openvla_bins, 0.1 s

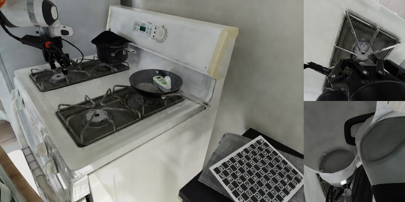R -434 -136 909, -4 85 52, -89 -27 38, 71. Camera 403, 4 -85 -53

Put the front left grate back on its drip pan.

128 128 128 128 128 128 206
